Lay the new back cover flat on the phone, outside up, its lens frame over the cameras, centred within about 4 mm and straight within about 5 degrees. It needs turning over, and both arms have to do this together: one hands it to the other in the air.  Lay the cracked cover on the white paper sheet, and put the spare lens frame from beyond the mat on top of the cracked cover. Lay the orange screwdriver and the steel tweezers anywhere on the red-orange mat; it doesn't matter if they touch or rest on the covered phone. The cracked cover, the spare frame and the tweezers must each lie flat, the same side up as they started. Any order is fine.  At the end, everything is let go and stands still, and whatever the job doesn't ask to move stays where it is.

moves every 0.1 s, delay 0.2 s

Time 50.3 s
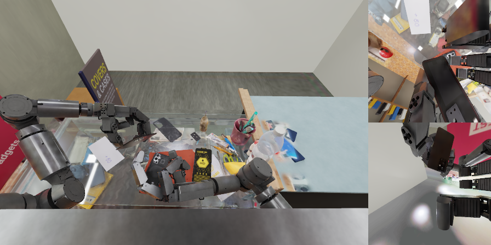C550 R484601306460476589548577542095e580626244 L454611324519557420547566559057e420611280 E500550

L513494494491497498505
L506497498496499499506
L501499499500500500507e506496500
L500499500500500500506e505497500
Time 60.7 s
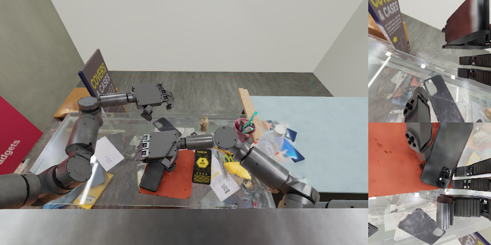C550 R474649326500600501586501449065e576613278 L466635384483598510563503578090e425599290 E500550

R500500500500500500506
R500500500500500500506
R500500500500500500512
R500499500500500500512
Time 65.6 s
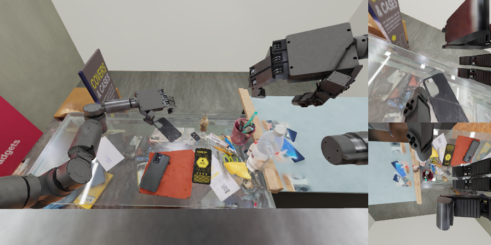C550 R563566333516597521579500438061e619582303 L468643384483598511562502578090e425600289 E500550

L500510500
L500506500
L500504500
L500502500500500500491
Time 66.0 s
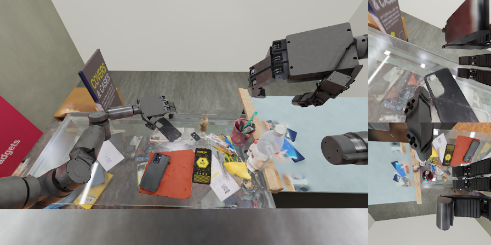C550 R563566333516597521579500438061e619582303 L468650383483598510562502578087e424601289 E500550

L500501500500500500492
L500501500500500500496
L500500500500500500495
hold
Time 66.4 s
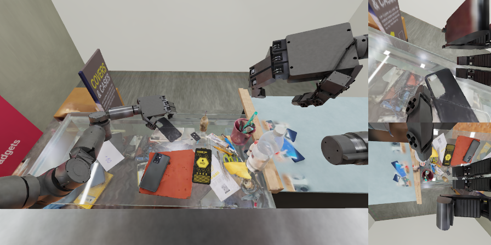C550 R563566333516597521578500438061e619582303 L468651383483598511562502578074e424600289 E500550

L499500500
L500500500500500500483
L500500500500500500483
L500500500500500500505
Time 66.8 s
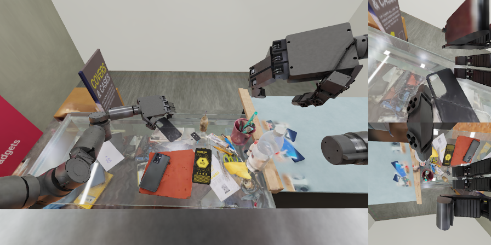C550 R563566333516597521578500438061e619582303 L468651383483598511562502578066e424600289 E500550

L500500500500500500507
L500500500500500500507
L500499500500500500507
L500498500500500500507
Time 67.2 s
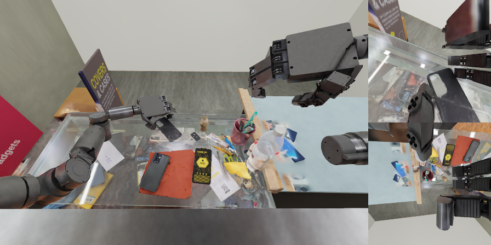C550 R563566333516597521578500438061e619582303 L468651383483598511562502578058e424600289 E500550

L500497500500500500507
L500489500500500500508
L500482500500500500506
L500478500500500501505
L500475500500500501505
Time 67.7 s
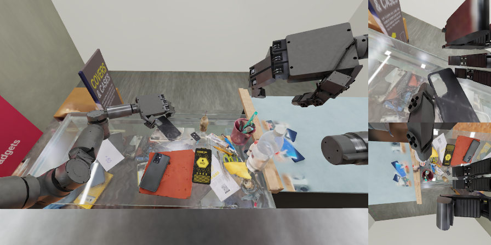C550 R563566333516597521578500438061e619582303 L467648384483598511562502579057e424601289 E500550

L500479501501500500507
L500484500501500500508
L500492499500500500506
L500498500500500500506
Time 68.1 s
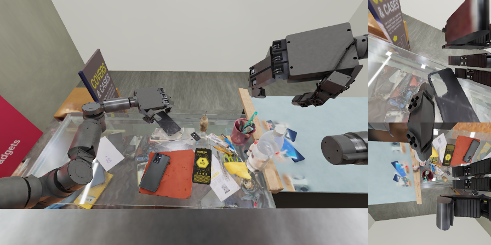C550 R563566333516597521578500438061e619582303 L467639384482598511562503579057e426600289 E500550

L500500500500500500507
L500500500500500500506
L500500500500500500506
L494500497500500500506
L487500494500499500506
L475502487500498500506
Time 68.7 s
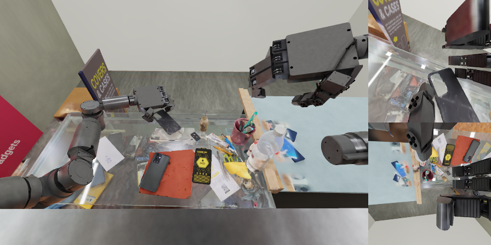C550 R563566333516597521578500438061e620582303 L467637383482598511562502579057e426601288 E500550

L465504482500498500505
L455505477500498500506
L448505474500497500507
L447506473500497501506
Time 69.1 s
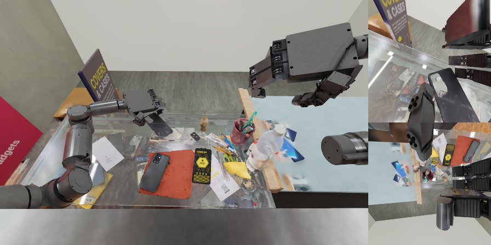C550 R563566333516597521578500438061e620582303 L455638377482598511560502580057e423607283 E500550

L447505473500497501505
L447505473500497500506
L447505473500497500507
L447504473500496500506
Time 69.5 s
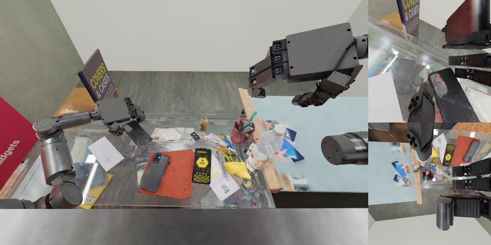C550 R563568332516597520578500438061e620585302 L432642365482598510556502583057e415617276 E500550

L448504473500496500506
L456508477500498500507
L462511481500498500507
L475512487500498500506
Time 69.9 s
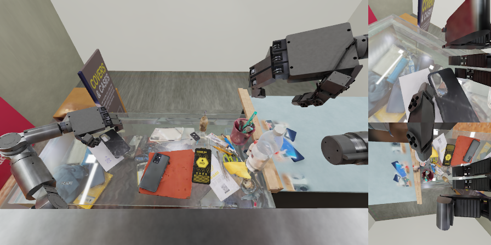C550 R563568332516597520578500438061e620585302 L410644353482598509552502586057e405622270 E500550

L486514493500499500505
L494513497500500500505
L499510499500500500506
L500505500500500500507
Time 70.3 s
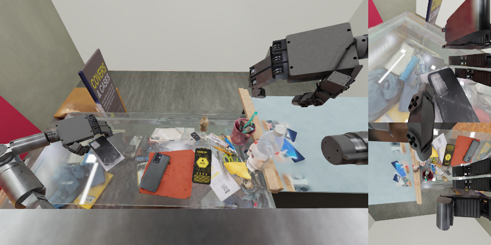C550 R563566333516597521578500438061e619582303 L400647348482598508550502587057e400622267 E500550

L500503500500500500507
L500501500500500500506
L500500500500500500506
L499500500500500500505
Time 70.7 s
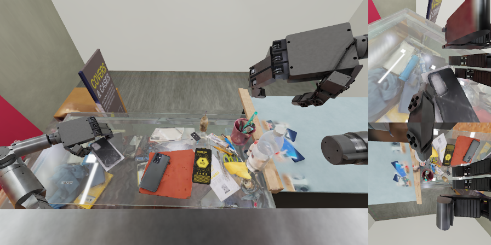C550 R563566333516597521578500438061e619582303 L400650348482598508550502587057e400623267 E500550

L500500500500500500505
L500499500500500500506
L500499500500500500507
L500500500500500500509
L499500500500500500508
L500499500500500500510
L500498500500500500510
L500498500500500500510
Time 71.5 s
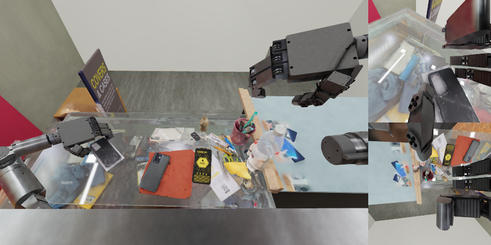C550 R563566333516597521578500438061e619582303 L400650348482598508550502587061e399623267 E500550

L500498500500500500511
L500498500500500500509
L500499500500500500507
L500499500500500500505
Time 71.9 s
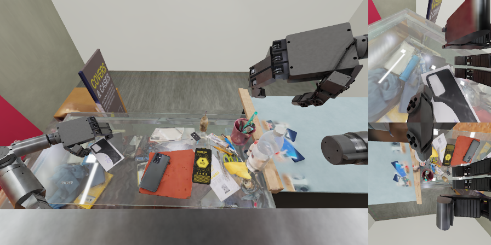C550 R563566333516597521578500438061e619582303 L400650348481598508550502587071e399623267 E500550

hold
L500495500
L500491500
L502484500
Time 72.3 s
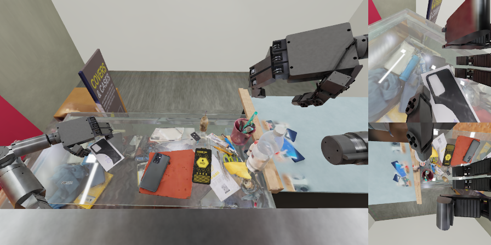C550 R563566333516597521578500438061e619582303 L400649348481598508550502587076e399623267 E500550

L503478500
L514479501500500501500
L525481501499499501500
L539487500497499501505
